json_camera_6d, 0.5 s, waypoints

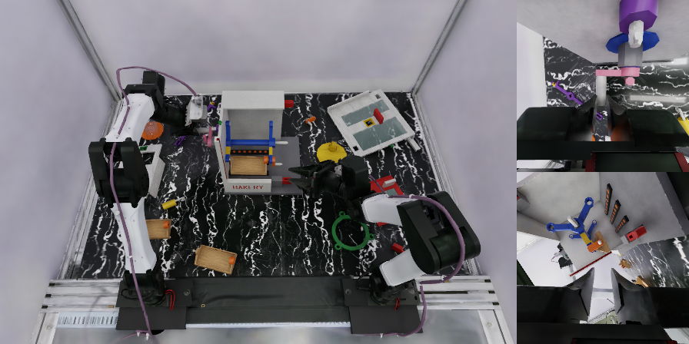R 106 8 965, -70 -32 64, 4 88 47, 30. L -196 -133 1045, 71 20 67, -1 96 -28, 17. Camera 959, -1 -52 -86
{"right": {"position": [0.106, 0.008, 0.965], "rotation": [0.711, -0.356, 0.606, 0.036, 0.879, 0.475], "gripper": 0.030}, "left": {"position": [-0.196, -0.133, 1.045], "rotation": [0.700, -0.199, -0.686, -0.005, 0.959, -0.283], "gripper": 0.017}}

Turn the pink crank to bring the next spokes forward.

{"right": {"position": [0.106, 0.008, 0.965], "rotation": [0.712, -0.355, 0.606, 0.039, 0.881, 0.471], "gripper": 0.031}, "left": {"position": [-0.196, -0.136, 1.010], "rotation": [0.696, -0.198, -0.691, -0.004, 0.960, -0.279], "gripper": 0.000}}
